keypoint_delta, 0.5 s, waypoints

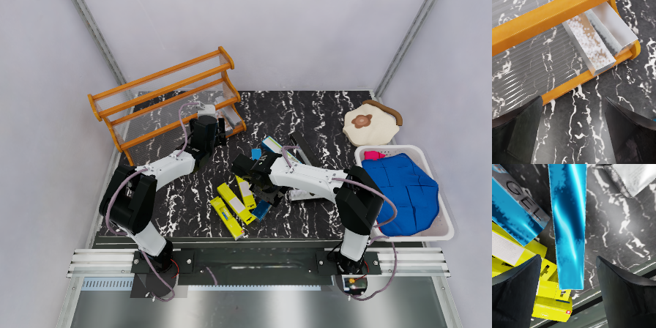R 57 861 374, 21 93 30, 80 1 -59, 61. L -145 810 611, 0 44 90, 100 -1 0, 68. Camera 941, -2 86 51, 100 2 0

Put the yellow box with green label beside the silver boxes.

R504561498507501498499499503 L500500500505500500496500500
